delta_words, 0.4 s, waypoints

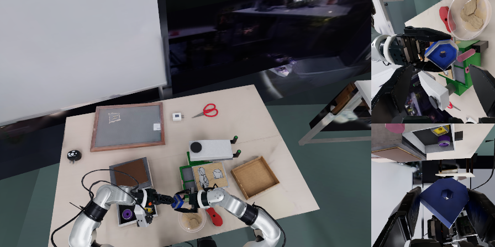R -24 878 156, -88 47 -1, 0 0 -100, 52. L -63 836 151, 77 64 0, -64 77 8, 68. Camera 1067, 1 87 50, 100 -1 0

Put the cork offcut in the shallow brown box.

R right 0 tipaway 0 close 16 L right 35 down 30 away 2 tipright 1 open 1
